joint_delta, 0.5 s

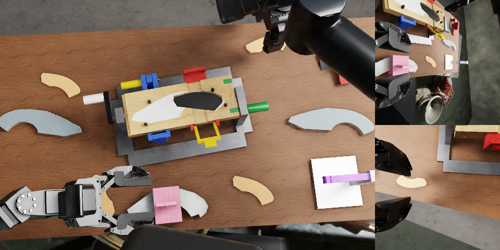R joints -75 -33 83 -74 7 29 75, 565 -191 291, 4 5 -100, 98 20 5, 50. L joints 36 72 6 -150 32 25 -38, 206 70 375, 3 -82 -57, -100 -4 0, 49. Camera 163 0 1266, 20 -1 -98, -6 -100 0

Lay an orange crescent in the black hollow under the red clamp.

R517511490533537492531500 L500500500500500500500501
